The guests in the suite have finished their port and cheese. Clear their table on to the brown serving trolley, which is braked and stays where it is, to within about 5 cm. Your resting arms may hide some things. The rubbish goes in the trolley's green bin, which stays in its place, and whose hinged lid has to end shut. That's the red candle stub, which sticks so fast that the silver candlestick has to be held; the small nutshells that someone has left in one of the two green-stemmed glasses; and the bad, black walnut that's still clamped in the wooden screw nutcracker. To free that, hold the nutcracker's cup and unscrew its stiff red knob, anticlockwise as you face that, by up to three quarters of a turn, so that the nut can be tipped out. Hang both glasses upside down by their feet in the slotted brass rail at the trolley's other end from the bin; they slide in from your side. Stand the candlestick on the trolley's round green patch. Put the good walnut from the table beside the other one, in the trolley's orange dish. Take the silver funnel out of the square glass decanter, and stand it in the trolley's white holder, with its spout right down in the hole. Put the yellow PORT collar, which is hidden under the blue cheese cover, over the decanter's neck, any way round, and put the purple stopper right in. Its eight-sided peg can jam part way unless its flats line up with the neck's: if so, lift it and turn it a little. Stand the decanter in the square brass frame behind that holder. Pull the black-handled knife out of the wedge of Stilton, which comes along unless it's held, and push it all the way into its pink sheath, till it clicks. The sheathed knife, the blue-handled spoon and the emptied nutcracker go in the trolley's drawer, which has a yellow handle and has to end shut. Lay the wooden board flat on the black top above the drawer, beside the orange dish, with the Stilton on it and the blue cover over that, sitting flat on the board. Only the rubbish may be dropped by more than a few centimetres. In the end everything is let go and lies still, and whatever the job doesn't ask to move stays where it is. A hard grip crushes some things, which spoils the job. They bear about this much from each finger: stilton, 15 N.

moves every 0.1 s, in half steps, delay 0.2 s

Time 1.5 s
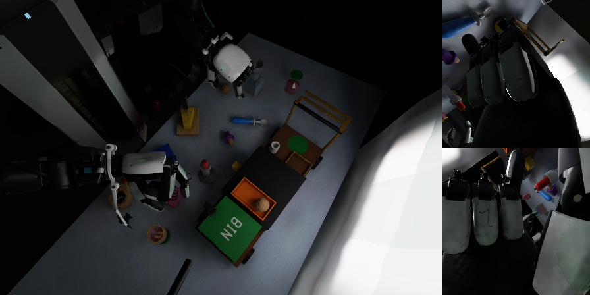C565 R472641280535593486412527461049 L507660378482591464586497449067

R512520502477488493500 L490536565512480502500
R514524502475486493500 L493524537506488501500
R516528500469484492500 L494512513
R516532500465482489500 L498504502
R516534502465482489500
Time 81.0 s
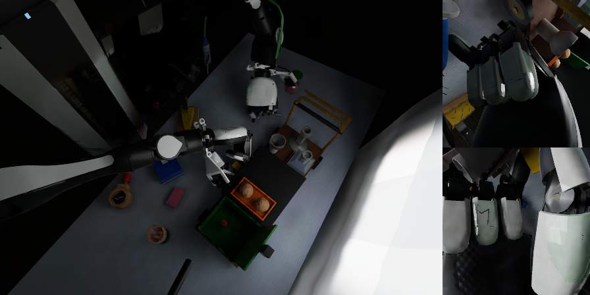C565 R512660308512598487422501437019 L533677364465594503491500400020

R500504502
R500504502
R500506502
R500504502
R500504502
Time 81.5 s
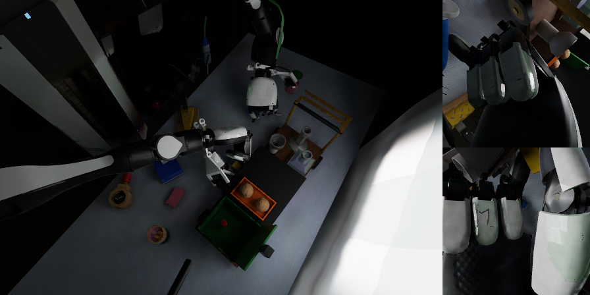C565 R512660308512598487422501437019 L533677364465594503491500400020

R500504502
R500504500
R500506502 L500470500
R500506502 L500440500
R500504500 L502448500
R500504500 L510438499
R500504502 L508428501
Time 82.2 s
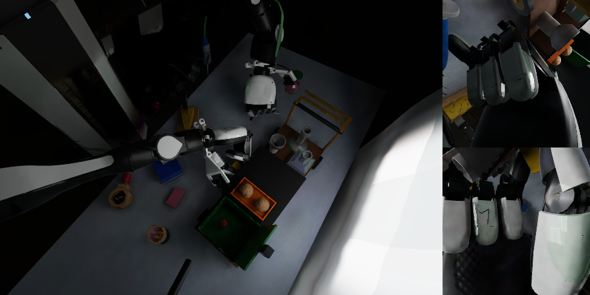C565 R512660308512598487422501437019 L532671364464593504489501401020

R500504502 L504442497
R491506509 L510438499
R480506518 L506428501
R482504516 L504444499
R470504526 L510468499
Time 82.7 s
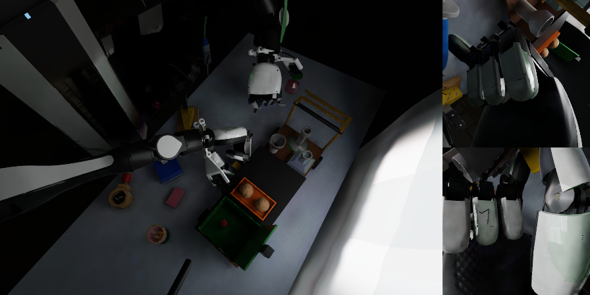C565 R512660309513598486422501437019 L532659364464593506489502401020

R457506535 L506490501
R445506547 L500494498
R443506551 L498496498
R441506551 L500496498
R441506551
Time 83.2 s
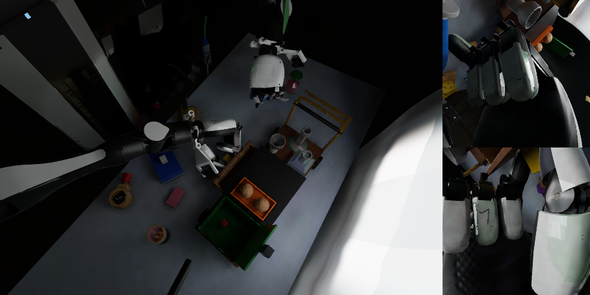C565 R504660316513598485422501437019 L533655364465594504490501400020

R445506547
R452506544
R459506537
R473506525
R477506519
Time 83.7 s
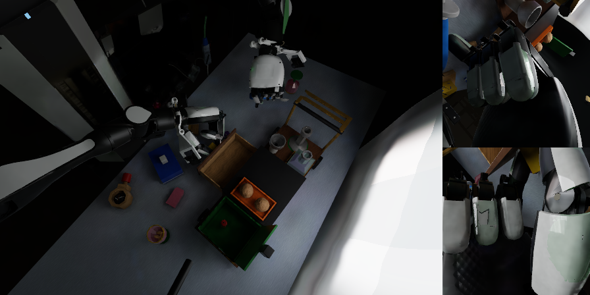C565 R494660324513598485422501437019 L533655364465594504490501400020

R477506519
R477506521
R479506520
R480506518
R480506518
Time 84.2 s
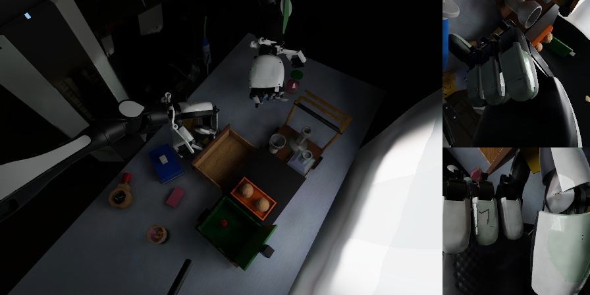C565 R490660328513598485422501437019 L533655364465594504490501400020

R480506518
R484506514
R489506511
R493506507
R493506505
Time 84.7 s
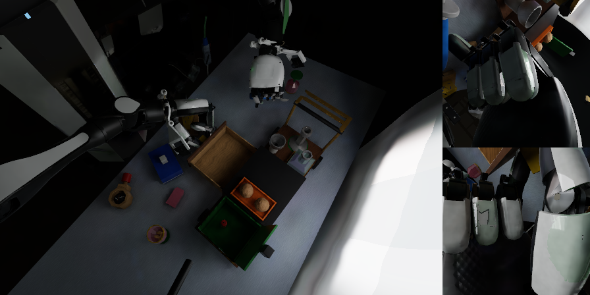C565 R488660330513598485423501437019 L533655364465594504490501400020

R493506505
R493506505
R495506505
R496506503
R496504503
R496504503
R496504503
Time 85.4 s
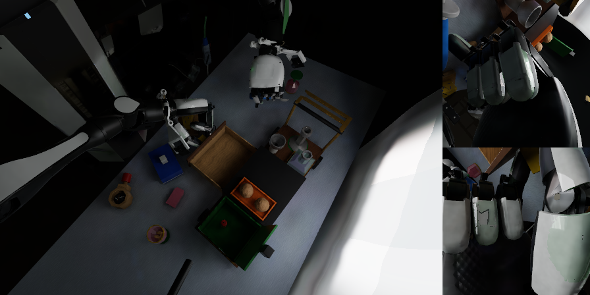C565 R487660330514598485423501437019 L533655364465594504490501400020

R498504504
R498504502
R498504502
R498504502502500502519
R498504502502500502519
R498502504502500502515
R509490495497500496509
R513484492495500493507
R511488493497502496506
R506492497498502498505
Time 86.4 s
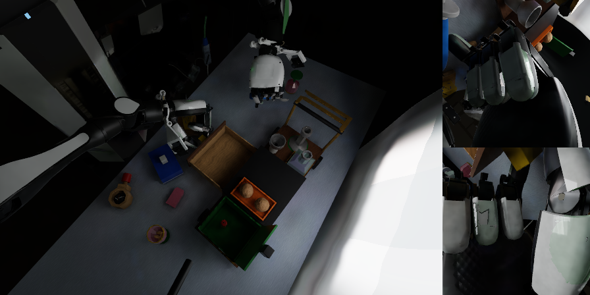C565 R485662331510599487423499437027 L533655364465594504490501400020

R504494499500500498505
R502498500500500498505
R500500498500500500505
hold
hold
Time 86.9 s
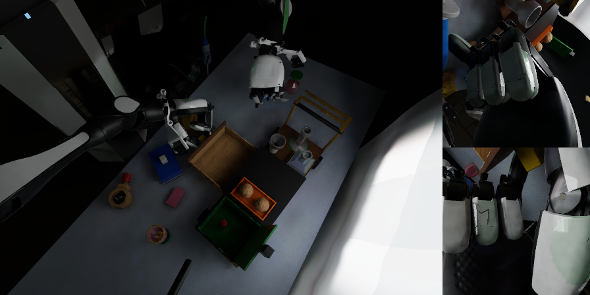C565 R486661331512598486422500437028 L533655364465594504490501400020

hold
hold
R496478503500498500506 L481496477499504506490
R491456505500496498506 L460490454498510512490
R491440509501496496506 L451486439496512516490
R496454501500498498505 L467490455495508509490
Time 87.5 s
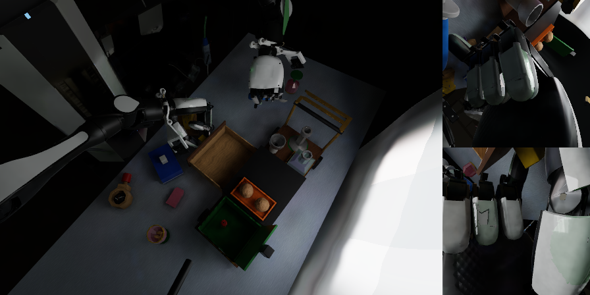C565 R485658332511599487423500436029 L530654361462592505488501401020

R491472495500490498512 L469492456497508508490
R483480488499480496512 L460490450499510510490
R475484479499476496510 L454484436496512512490
R480490479498484498508 L464490453497510508490
R479496473496486499514 L464490453499510506490
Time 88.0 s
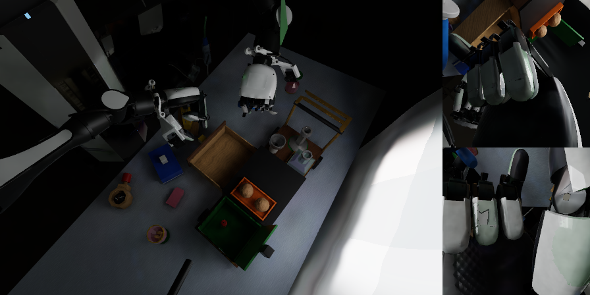C565 R482650333516598488433502426036 L520651350452588507481498402020

R473502472496482499513 L458486450501510508490
R465504471498478500510 L454480438499510510490
R475506473498486502507 L464488453499508508490
R474508468496484501515 L460490454501510506490
R468510470496478499514 L450490453503512508490
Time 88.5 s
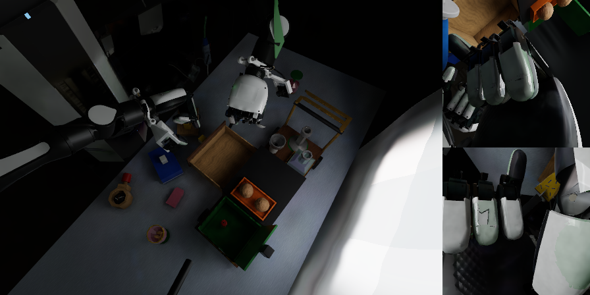C565 R477649329520597489446502416044 L511648339447584511473496404020

R462512467496476501512 L445486444503514508490
R453514456494472499516 L444502450505514507490
R444514448494466499515 L451516457505514505490
R435518439496466501519 L480534467504508502490
R436518433494466499516 L508544469
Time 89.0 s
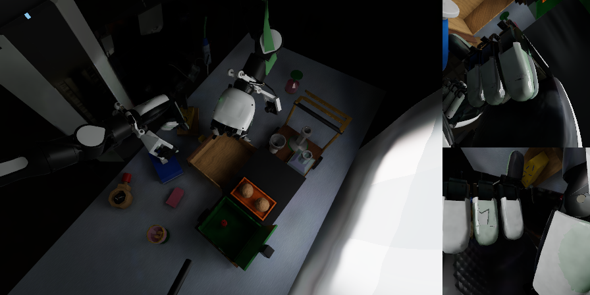C565 R468650326525597493470501405058 L501647330443580521465500406020

R434518433494466497516 L521548475
R432520435496464499513 L521548480
R452516451498480502510 L510530487
R456516450498480502507 L503520490
R448516449498472500505 L503514492
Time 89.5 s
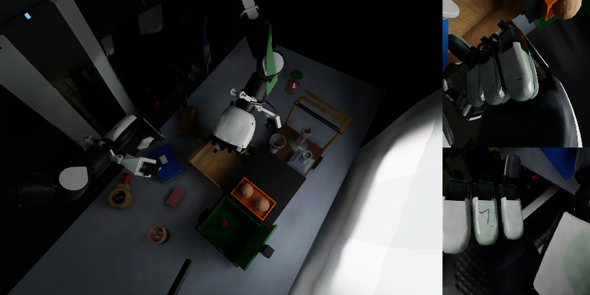C565 R455653314530595499499499400073 L504656325444580521464500407020

R453516462498476502505 L503512494
R456518450498480502500 L502508498
R450516451500472498500 L500504500
R453516458500478502500
R452518451498478502500
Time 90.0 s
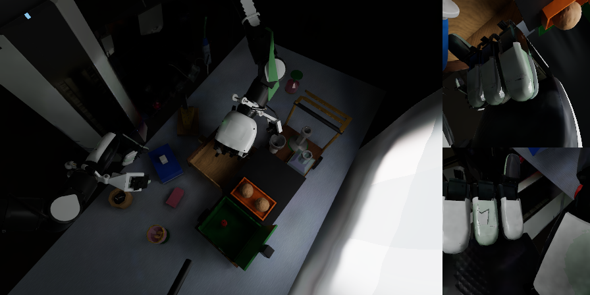C565 R444655306534594507523499403075 L505657323444580522464500407020

R448514449500472498500
R451514459502476502500
R459518456499480504500
R462514463502478500500
R460514469504478502500
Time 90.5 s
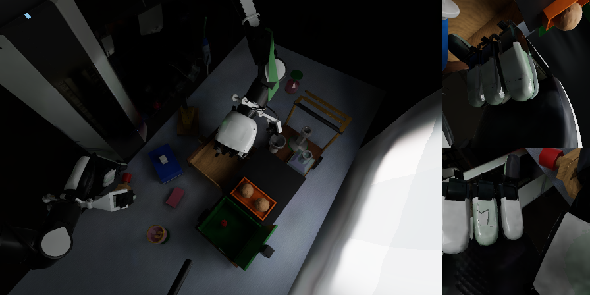C565 R435658295534593512541497409075 L505658324444580522464500407020

R469512472502486502500
R477512479502486502500
R480512483502486502500
R486512486502488500500
R487510490502490500500
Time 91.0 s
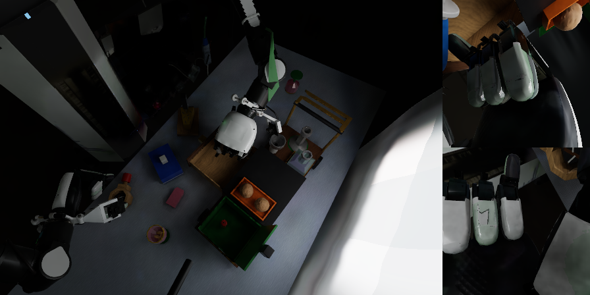C565 R427659290531593519555499416075 L505658324444580522464500407020

R487510492502492500500
R487508492502492500500
R487510490502492500500
R489508493502492502500
R493506495
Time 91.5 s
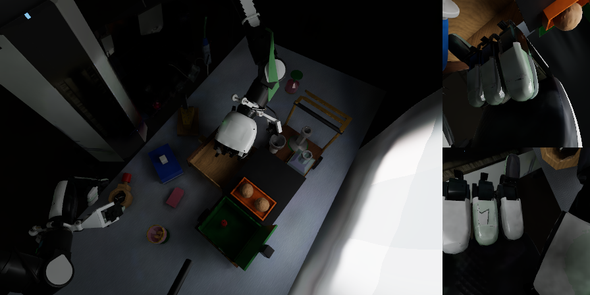C565 R425661287531592523561499421075 L505658324444580522464500407020

hold
hold
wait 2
L500500500500500500517
L500500500500500500517
L500500500500500500513
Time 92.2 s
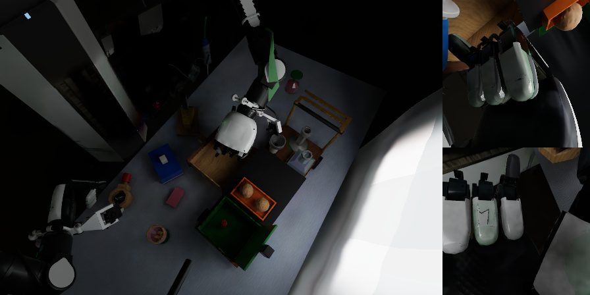C565 R424662287529593524563500422075 L505658324444580522464500407020

L500500500500500500508
L500500500500500500506
L500500500500500500505
L500500500500500500505
L500500500500500500505
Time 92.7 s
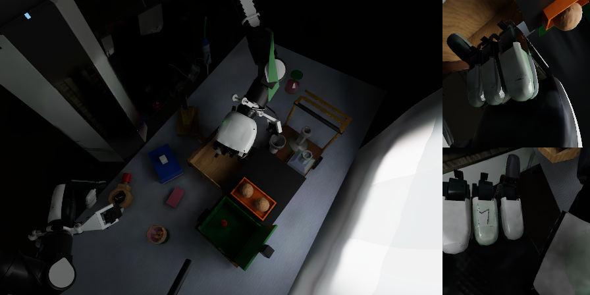C565 R424662287529593524563500422075 L505658323444580522464500407027

L500502500500500500505
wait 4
R505516505
R509528507
R509532509
R507526509
R505522507
R505518505
R503518504
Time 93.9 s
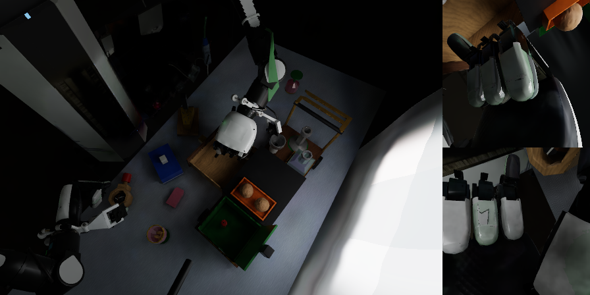C565 R425667288529593524563501422075 L505658323444580522464500407027

R503518504
R503514504
R504512502
R504510502
R502508502498500498460
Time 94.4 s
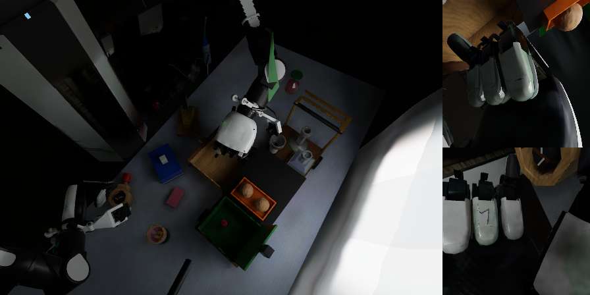C565 R426670289529593524563501422075 L505658323444580522464500407027

R502504502498500498460
R500502500500500500460
R500500498500500500460
R500500500500500500460
R500500502500500500460
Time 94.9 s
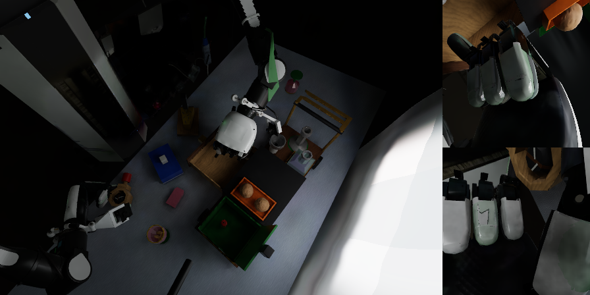C565 R426671289530593523563499422053 L505658323444580522464500407027

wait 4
R500460500 L502460498
R500422498 L506420499
R518406504503506490490 L501418492486506498507
R538410505506514483490 L501442494476510495507
R543420508506516483490 L494464503478512497507
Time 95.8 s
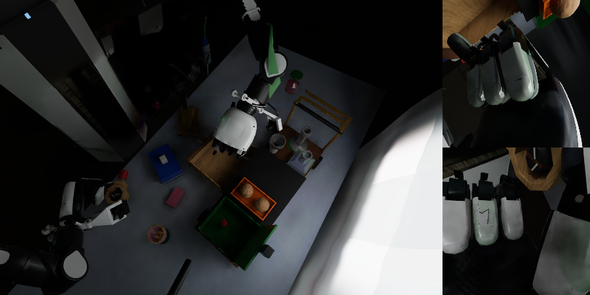C565 R427662290529593524562500421052 L504647322443580520463497407027

R528448506504510488490 L494476503486508500506
R529448506504510488490 L490478501486506500508
R535442507506512487490 L488474498482508498508
R547426510510512483490 L482468500478512499507
R533446506507508489490 L488478500486508500506
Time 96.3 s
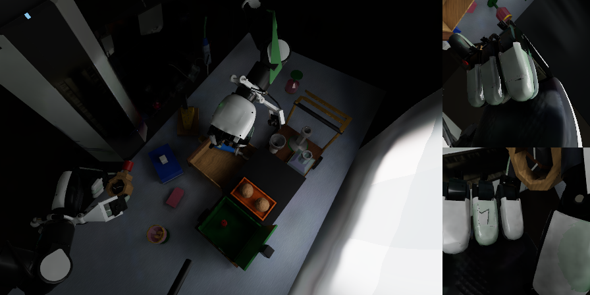C565 R435649292541588524553499415052 L502642321447584513454484413031

R531446506508508487490 L488480502486506500508
R535440507508510487490 L486476498480508497508
R543426508510512483490 L480470499478512499507
R532444504508508487490 L486480502486508500506
R530444504508510487490 L486480502486508500508
